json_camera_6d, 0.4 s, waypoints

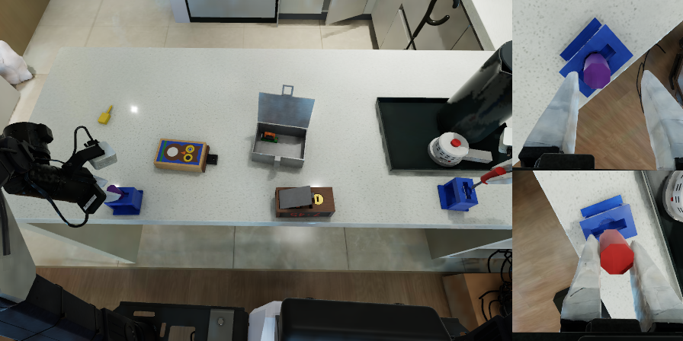R 497 9 597, -32 28 91, 43 -81 40, 19. L -319 42 620, 27 21 94, 72 60 -34, 41. Camera 691, 0 -43 -90
{"right": {"position": [0.497, 0.009, 0.597], "rotation": [-0.847, -0.514, -0.139, 0.428, -0.812, 0.396], "gripper": 0.019}, "left": {"position": [-0.319, 0.042, 0.620], "rotation": [0.640, -0.768, -0.014, 0.718, 0.605, -0.344], "gripper": 0.041}}

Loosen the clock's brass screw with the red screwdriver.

{"right": {"position": [0.500, 0.013, 0.606], "rotation": [-0.842, -0.522, -0.138, 0.439, -0.811, 0.388], "gripper": 0.000}, "left": {"position": [-0.321, 0.031, 0.615], "rotation": [0.647, -0.761, -0.051, 0.716, 0.629, -0.303], "gripper": 0.042}}
